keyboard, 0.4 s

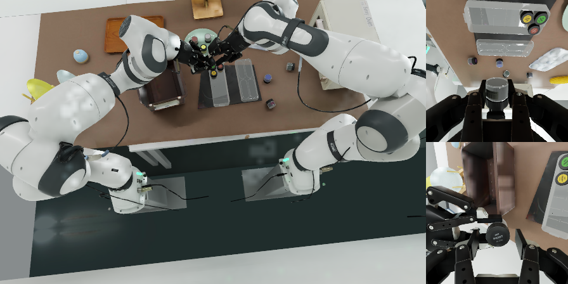R -12 827 568, -70 71 -13, 69 71 13, 57. L -33 842 566, 67 73 13, -18 0 98, 33. Camera 1086, -1 96 28, 100 1 0

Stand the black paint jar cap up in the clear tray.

L> x33
